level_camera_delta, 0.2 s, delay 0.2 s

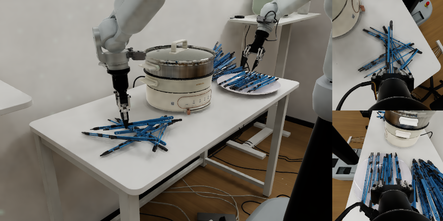R 407 396 1428, -37 86 -36, -74 -4 67, 50. L -132 435 878, 7 100 -7, 27 -9 -96, 24. Camera 483, 0 40 92, 100 0 0

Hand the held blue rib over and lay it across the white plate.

R461436426503500504501 L544417520506487503476
